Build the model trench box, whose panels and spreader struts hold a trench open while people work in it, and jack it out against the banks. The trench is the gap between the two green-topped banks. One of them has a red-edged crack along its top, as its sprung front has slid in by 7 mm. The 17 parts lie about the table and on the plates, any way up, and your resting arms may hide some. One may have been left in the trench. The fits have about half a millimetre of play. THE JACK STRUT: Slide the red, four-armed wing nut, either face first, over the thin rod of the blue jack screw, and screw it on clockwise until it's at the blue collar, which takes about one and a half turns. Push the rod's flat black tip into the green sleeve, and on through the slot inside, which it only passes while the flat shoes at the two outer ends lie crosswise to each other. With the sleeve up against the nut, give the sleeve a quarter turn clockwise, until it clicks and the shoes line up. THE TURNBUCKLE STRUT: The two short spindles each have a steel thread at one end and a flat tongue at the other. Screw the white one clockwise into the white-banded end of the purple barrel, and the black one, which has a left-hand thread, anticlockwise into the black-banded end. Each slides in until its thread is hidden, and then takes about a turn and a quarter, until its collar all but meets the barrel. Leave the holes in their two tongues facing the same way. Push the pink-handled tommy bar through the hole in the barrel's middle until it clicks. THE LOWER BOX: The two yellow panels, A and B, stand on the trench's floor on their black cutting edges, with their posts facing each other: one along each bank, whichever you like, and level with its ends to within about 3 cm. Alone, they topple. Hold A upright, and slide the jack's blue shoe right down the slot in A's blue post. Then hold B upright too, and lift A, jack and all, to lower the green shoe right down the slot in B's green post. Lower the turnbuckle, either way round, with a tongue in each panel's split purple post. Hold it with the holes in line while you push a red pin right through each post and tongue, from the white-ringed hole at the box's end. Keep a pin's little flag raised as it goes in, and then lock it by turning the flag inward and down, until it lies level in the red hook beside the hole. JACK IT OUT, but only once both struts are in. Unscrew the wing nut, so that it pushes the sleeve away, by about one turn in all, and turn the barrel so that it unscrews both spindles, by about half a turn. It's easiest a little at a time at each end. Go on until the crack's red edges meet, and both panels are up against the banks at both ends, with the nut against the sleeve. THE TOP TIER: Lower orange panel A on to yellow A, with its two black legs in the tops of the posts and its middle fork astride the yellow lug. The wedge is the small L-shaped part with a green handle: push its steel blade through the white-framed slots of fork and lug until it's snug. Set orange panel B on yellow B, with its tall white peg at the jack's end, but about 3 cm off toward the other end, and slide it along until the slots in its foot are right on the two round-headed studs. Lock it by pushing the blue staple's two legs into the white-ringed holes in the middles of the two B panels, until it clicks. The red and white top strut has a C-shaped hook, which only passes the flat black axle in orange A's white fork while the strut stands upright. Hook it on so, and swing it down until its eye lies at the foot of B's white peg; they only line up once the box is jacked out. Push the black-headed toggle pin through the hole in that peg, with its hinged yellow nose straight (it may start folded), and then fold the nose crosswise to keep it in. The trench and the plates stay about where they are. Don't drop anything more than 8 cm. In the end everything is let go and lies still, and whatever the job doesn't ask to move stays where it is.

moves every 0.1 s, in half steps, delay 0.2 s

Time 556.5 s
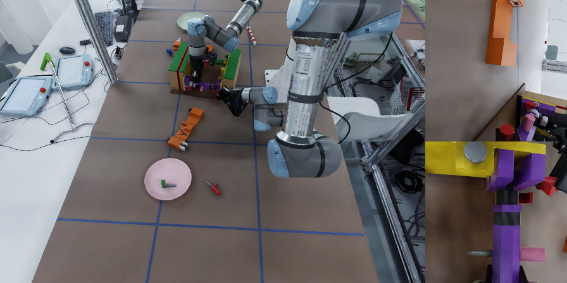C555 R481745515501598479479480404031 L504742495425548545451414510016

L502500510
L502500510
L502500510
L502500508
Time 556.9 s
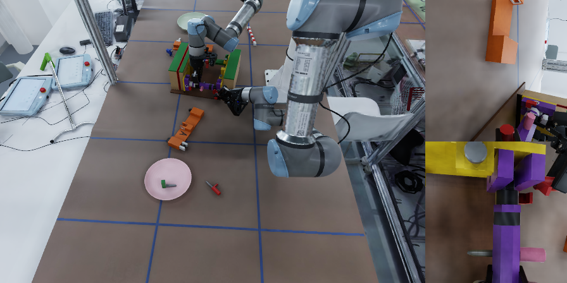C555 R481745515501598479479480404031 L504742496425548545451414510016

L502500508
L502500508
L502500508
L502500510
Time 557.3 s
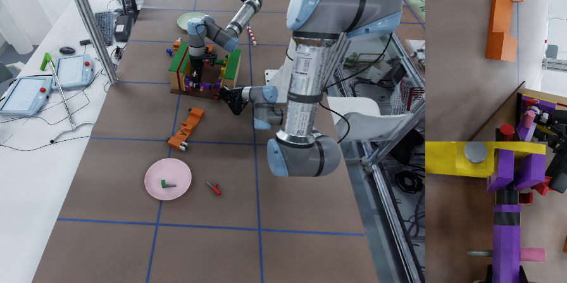C555 R481745515501598479479480404031 L505742497425548545451414510016

L502500510
L502500510
L502500508
L502502508
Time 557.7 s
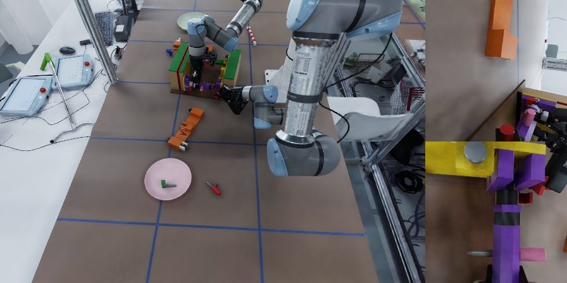C555 R481745515501598479479480404031 L505742498425548545451414510016

L502502508
L502502508
L502500508
L502500506
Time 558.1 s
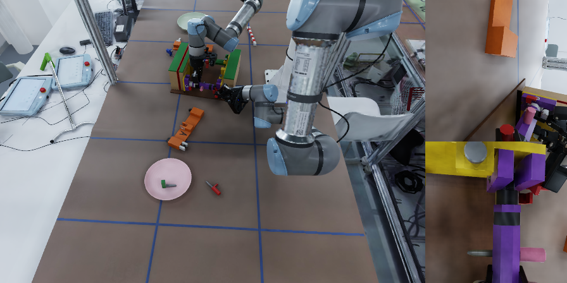C555 R481745515501598479479480404031 L505742499425548545451414510016

hold
hold
hold
hold
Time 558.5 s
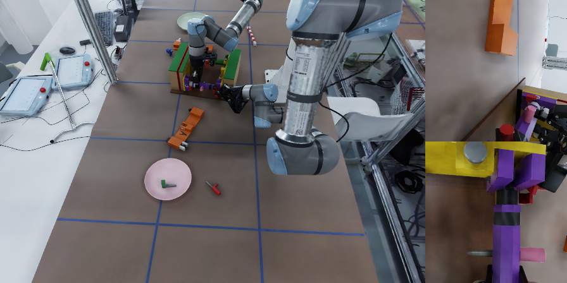C555 R481745515501598479479480404031 L505742499425548545451414510016

L502502500497502484490
L502502500495502470490
L502502500492502456490
L502502498490502446490
L504500498487500443490
L504500496487500441490
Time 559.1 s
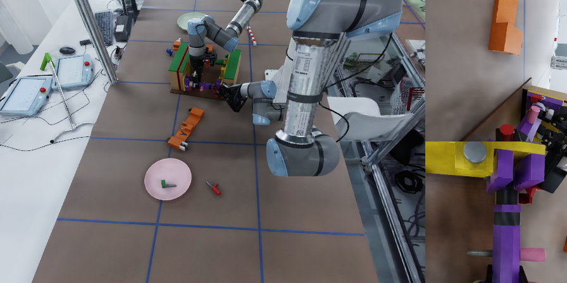C555 R481745515501598479479480404031 L505743500430556545443419512016

L504500496485500439490
L504500496487500439490
L504500496487500439490
L504500496487500439490
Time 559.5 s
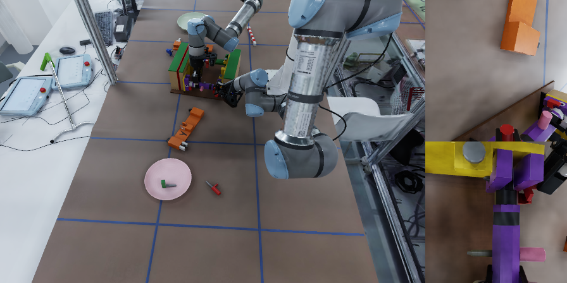C555 R481745515501598479479480404031 L505743500444571542427433515016

L504498496487500439490
L504498496485500439490
L504498496485500439490
L504498496485500439490
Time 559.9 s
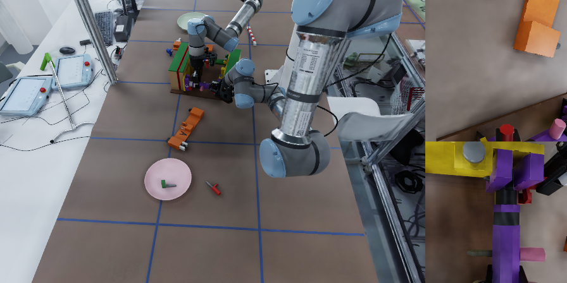C555 R481745515501598479479480404031 L505743500464585538413455519016

L504498498487500439490
L502498498487500439490
L502498498490500454490
L502498498493500468490
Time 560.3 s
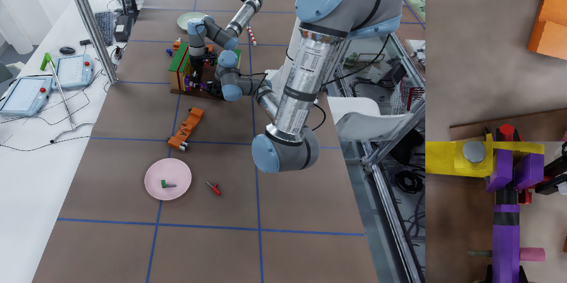C555 R481745515501598479479480404031 L506743499490594532404483521016

L500498498497500482490
L500498498498500490490
hold
hold
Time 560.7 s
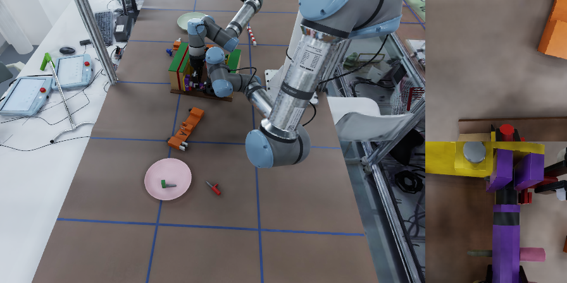C555 R481745515501598479479480404031 L506743499505596528402499521016

hold
hold
hold
hold
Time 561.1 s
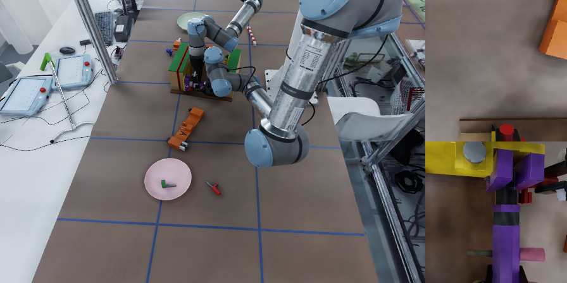C555 R481745515501598479479480404031 L506743499506596528402500521016

L500500498502500500514
L500500498502500500514
L500500500502500500514
L500500498500500500514
L500500498500500500514
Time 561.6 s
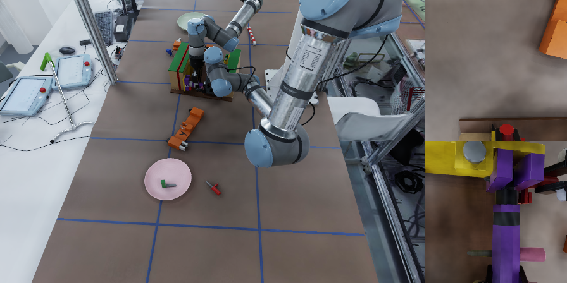C555 R481745515501598479479480404031 L506743499506596528402500521016

hold
hold
hold
hold
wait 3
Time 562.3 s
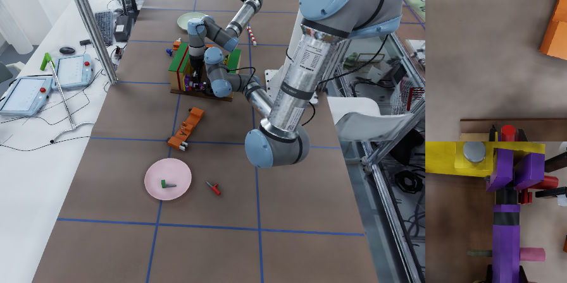C555 R481745515501598479479480404031 L506743499506596528402500521030

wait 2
L498482498
L498466492
L495432482
L495402470
L496410462502508504506
L498430458504516510506
L500456466504516510506
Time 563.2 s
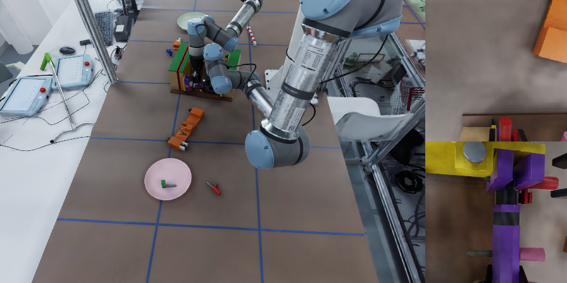C555 R481745515501598479479480404031 L506736497506596528402500521030

L502474464505520512506
L502482462505522514500
L502486460505524514500
L502488458505526516500
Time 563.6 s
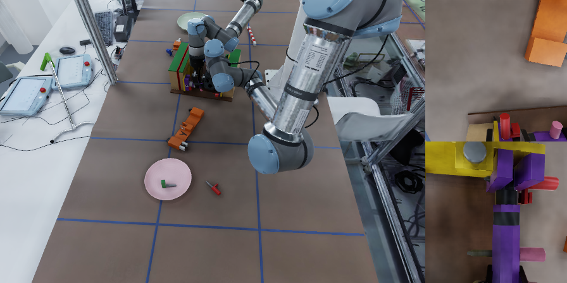C555 R481745515501598479479480404031 L505729493504595530404496528036

L502490456503526516500
L502492454503526516500
L504494452503526514500
L504494452503524514500
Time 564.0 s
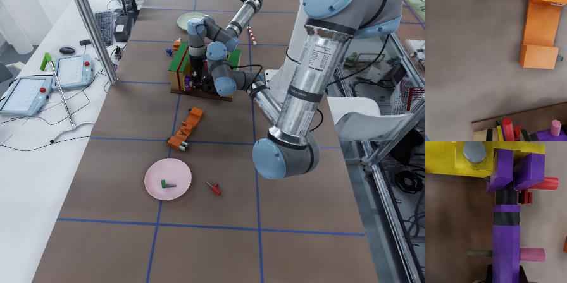C555 R481745515501598479479480404031 L506728487501595531408489537036

L504494456503522514500
L504494456503520514500
L504496456503520512500
L504496454503520512500
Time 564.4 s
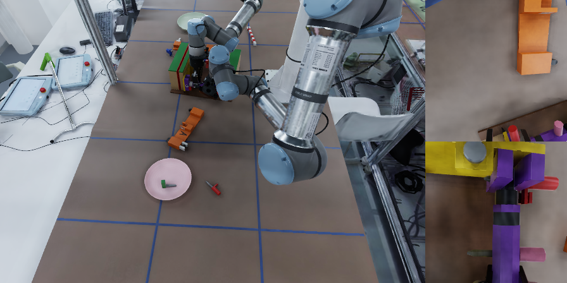C555 R481745515501598479479480404031 L506727482499595532413483546036

L504496454503522512500
L504496452503522514500
L502496460503518512500
L502498460503516512500
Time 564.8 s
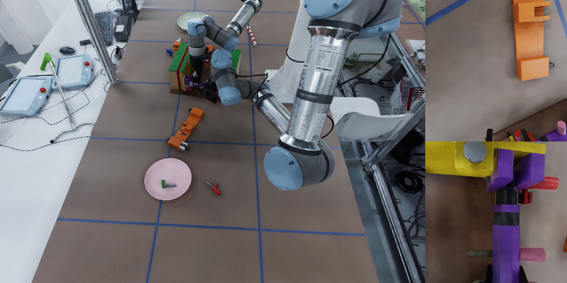C555 R481745515501598479479480404031 L506726476497594533418479553036

L502498460502516510500
L504498458502516510500
L504498454503518512500
L504498452503518512500
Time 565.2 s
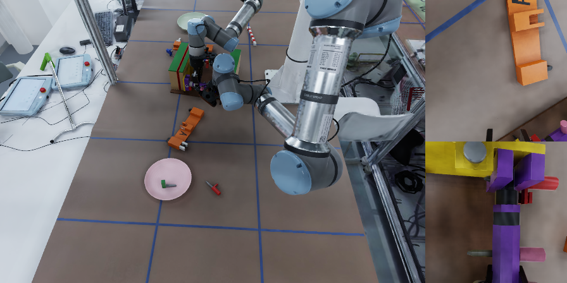C555 R481745515501598479479480404031 L507726471494594534423474559036

L504498454501518512500
L504498454501518512500
L504498454501518512500
L506500454501518512500
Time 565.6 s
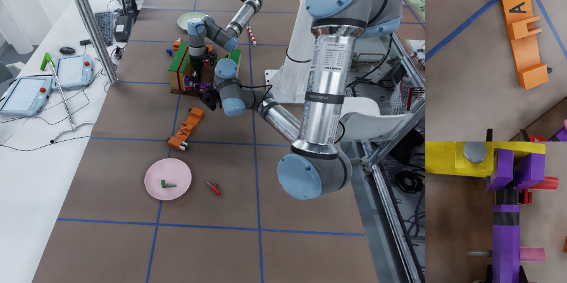C555 R481745515501598479479480404031 L507726466493593535429470564036

L506500452501518512500
L506500452501518512500
L506500452501518512500
L504500460500514510500
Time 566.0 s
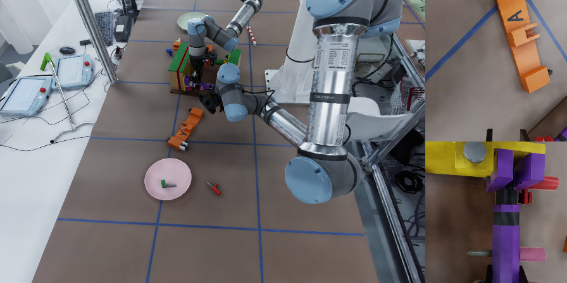C555 R481745515501598479479480404031 L507726460491593536436467569036

L504500460500514508500
L504500460500514508500
L504500456500514510500
L504502454500516510500
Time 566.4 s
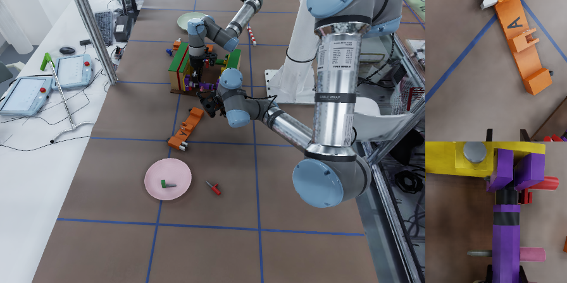C555 R481745515501598479479480404031 L508726455489592537442464573036

L504502452501516512500
L504502450501516512500
L504504454500514510500
L504504454500514510500
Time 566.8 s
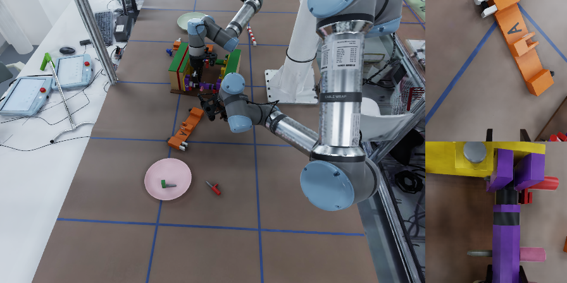C555 R481745515501598479479480404031 L508725449487592538449461576036

L504504454498514510500
L504504452498514510500
L504504450498514510500
L504506450498516510500
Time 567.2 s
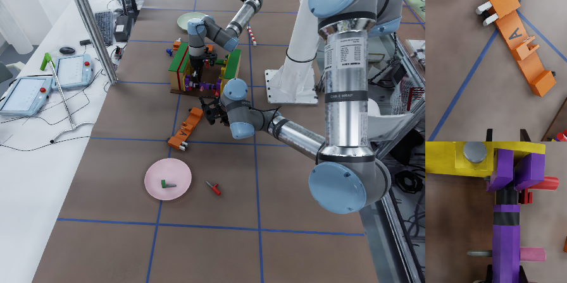C555 R481745515501598479479480404031 L509726445486591539454459579036

L506506450498516510500
L504506452500514510500
L506506452500514510500
L504506452501514512500
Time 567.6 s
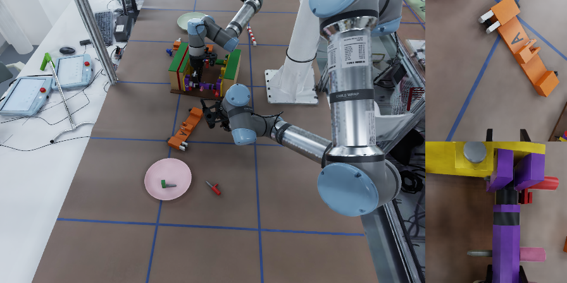C555 R481745515501598479479480404031 L509726439484591539461458582036

L504506450499514512500
L504506450499516512500
L506506448499516512500
L506506448498516510500
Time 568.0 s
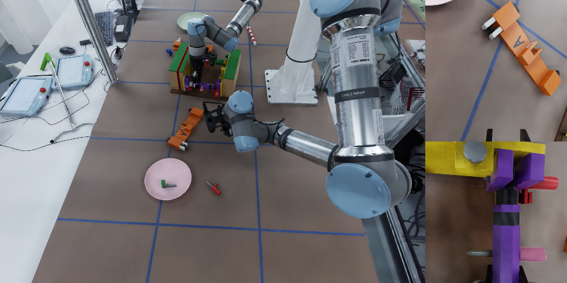C555 R481745515501598479479480404031 L510726433482590541469456584036

L506506450498514510500
L504506450498514510500
L506506450498514510500
L504506450499514512500
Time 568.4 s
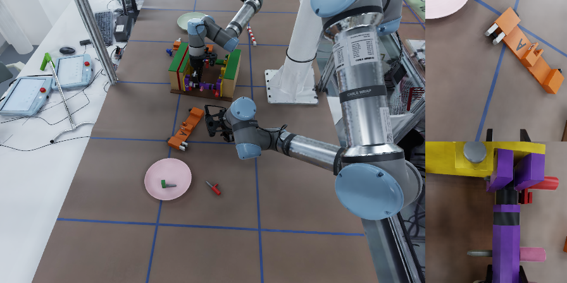C555 R481745515501598479479480404031 L510727427481589541476455586036

L504506450499514512500
L504508450499514512500
L506508448499516512500
L506508452498514510500
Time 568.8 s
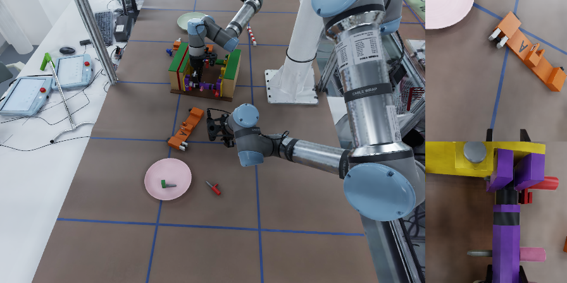C555 R481745515501598479479480404031 L510727422479588542483454587036

L506508450496514510500
L504508450496514510500
L504508450497514512500
L504508450497516512500
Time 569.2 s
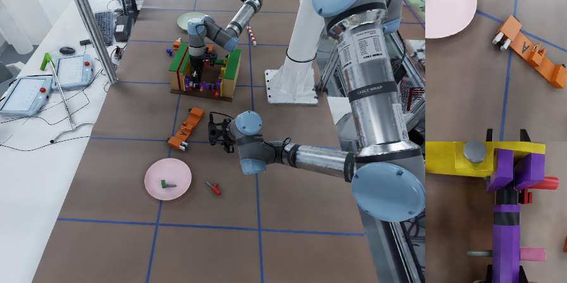C555 R481745515501598479479480404031 L511728415477587543492454589036

L504508450499516512500
L506508448499516512500
L504508452498514510500
L506508452496514510500
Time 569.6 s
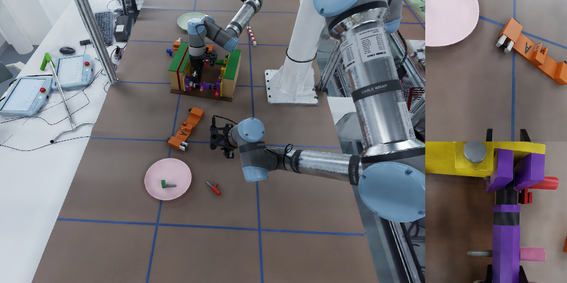C555 R481745515501598479479480404031 L511728410475587543499455589036

L506508452496514510500
L506508452497514512500
L506510450497514512500
L504510450497514514500
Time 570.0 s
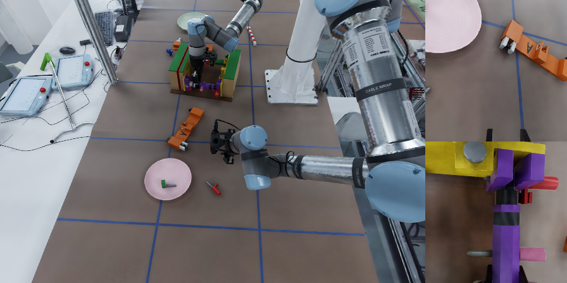C555 R481745515501598479479480404031 L512729404474586544507456590036

L504510450497516514500
L504508456498514510500
L504508456496514510500
L504510456496514510500
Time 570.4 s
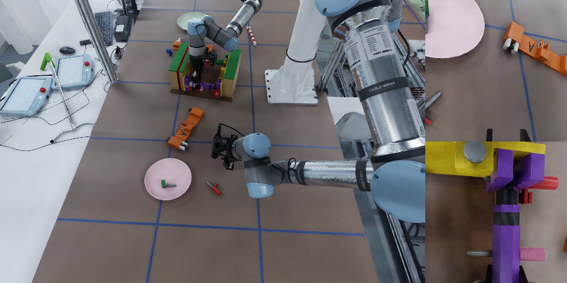C555 R481745515501598479479480404031 L512730398472585545515458590036

L504510454497514512500
L506510452497514512500
L504510450497516514500
L504510450497516514500
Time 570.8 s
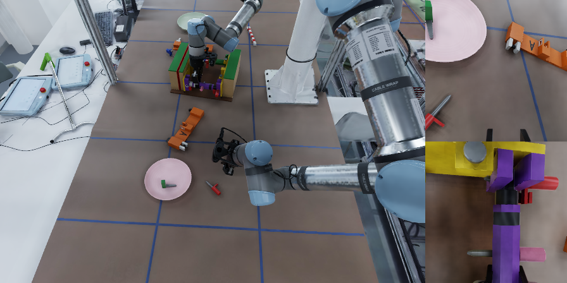C555 R481745515501598479479480404031 L512731393470584545522460589036

L504512450497516514500
L504512450495516514500
L504514450495516514500
L504514448495516514500
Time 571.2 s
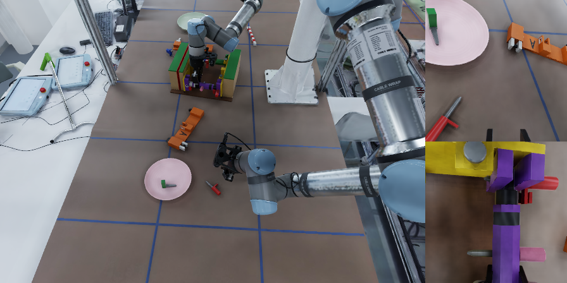C555 R481745515501598479479480404031 L512732388468583546531463588036

L504514448495518516500
L504512456497516514500
L504512456495516514500
L502512456495516514500
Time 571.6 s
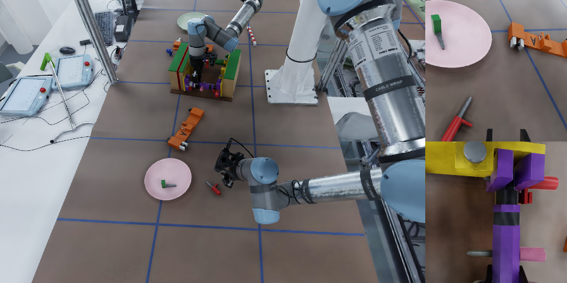C555 R481745515501598479479480404031 L513733382466582547539467586036

L502514454495516516500
L502514452495518516500
L502514456495518516500
L500516458495518518500
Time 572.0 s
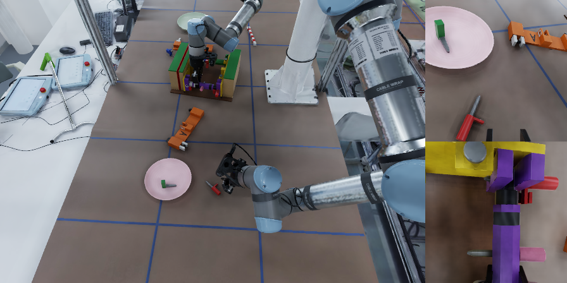C555 R481745515501598479479480404031 L513735377465581547546471584036

L500516460495518518500
L500516462493518518500
L500516464493518516500
L501516468495516514500
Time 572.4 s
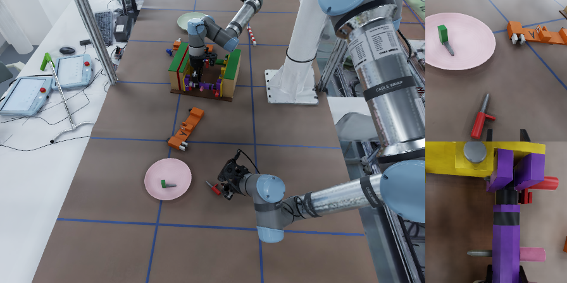C555 R481745515501598479479480404031 L513736372462579548554476581036

L501514472495514512500
L499512476497514512500
L499512478497512512500
L499512480497512512500
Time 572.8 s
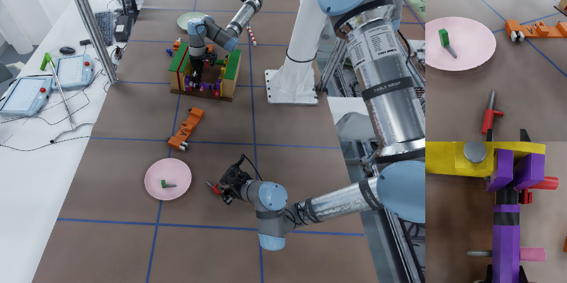C555 R481745515501598479479480404031 L513738367460578549561483577036

L499512482495512512500
L499512484494510510500
L499512486496510508500
L499510486496510508500
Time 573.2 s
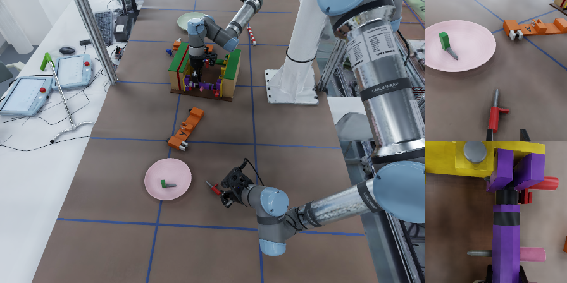C555 R481745515501598479479480404031 L513739364459577549566487574036

L501510488496508508500
L500508490496508506500
L500508490498506506500
L500506494498506504500
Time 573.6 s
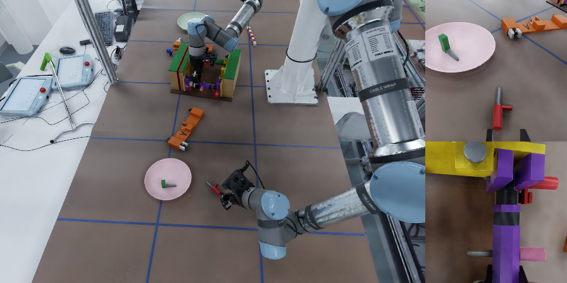C555 R481745515501598479479480404031 L513740363458576550569491572036

L500506494498504504500
L502506496498504504500
L500506496498506504500
L500508496498506504500
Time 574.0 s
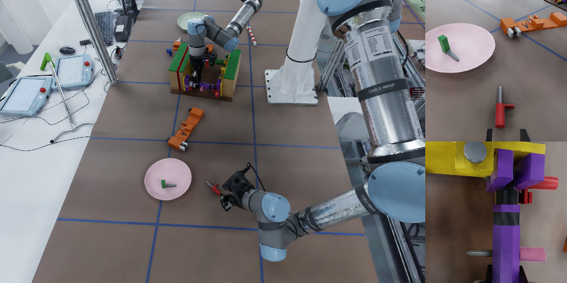C555 R481745515501598479479480404031 L512741362457575550570493571036

L500508496498506506500
L500508496498506506500
L500508496498506506500
L500506496498506506500
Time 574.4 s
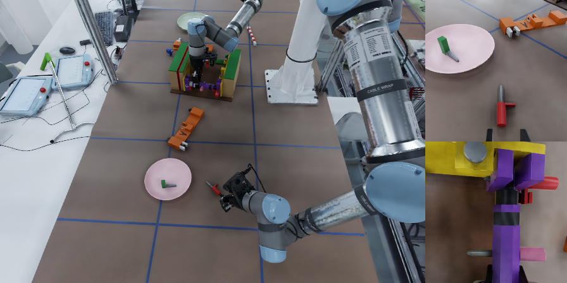C555 R481745515501598479479480404031 L512741361457575550572495569036

L500506494498506504500
L500506494498506504500
L500506496498504504500
L502506496
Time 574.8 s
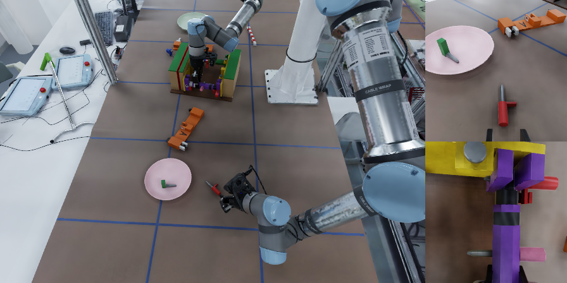C555 R481745515501598479479480404031 L512742360456574550574498567036

L502504498
L502504500
hold
hold
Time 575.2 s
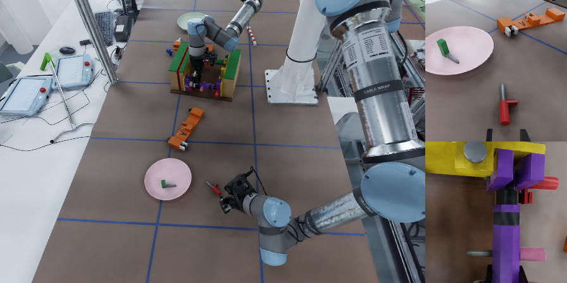C555 R481745515501598479479480404031 L512743360455574550575500567036

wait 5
L494508506
L489518513
L485524517
L483528521
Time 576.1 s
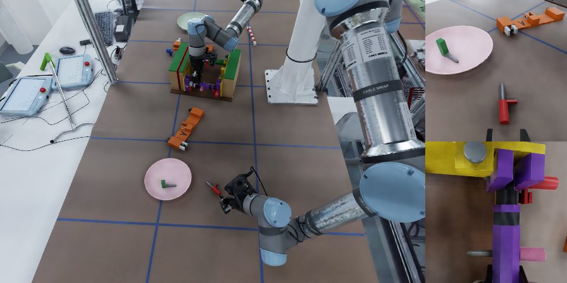C555 R481745515501598479479480404031 L512743360455574551575500566036

L481530521500500498500
L485526517
L485524515
L487522515
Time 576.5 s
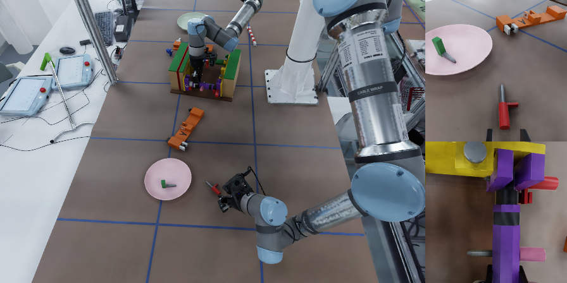C555 R481745515501598479479480404031 L511746362455574551575500566036

L489522513
L489520513
L488518511
L490516510500498498500
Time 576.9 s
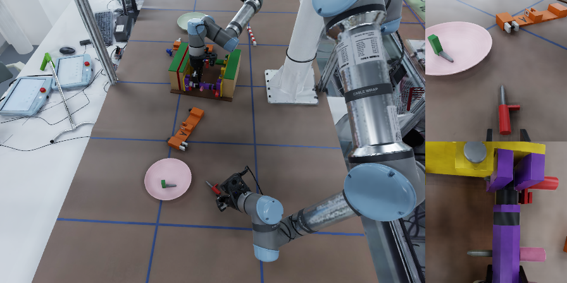C555 R481745515501598479479480404031 L509749364456574551575499566036

L490516508
L492514508
L492512506
L494510506
